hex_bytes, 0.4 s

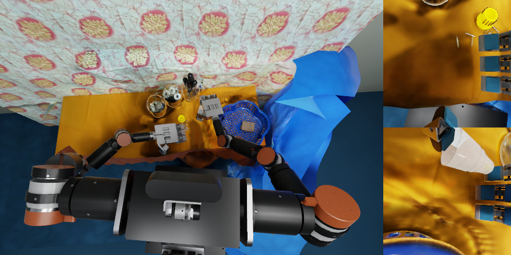R 73 1203 485, -5 99 -9, -36 -10 -93, 59, tips -99 -55 142, -121 -143 145, -81 -140 137, -54 -155 134. L -122 1150 272, -27 96 5, 71 16 68, 55, tips -102 59 139, -108 130 141, -80 143 138, -50 153 133. Camera 1238, 0 95 31, 100 0 0

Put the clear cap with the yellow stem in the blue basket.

7FE81F6CD8008008009948008008008008008008008008008008008008008008008008008009C3800800800800800800800800800800800800
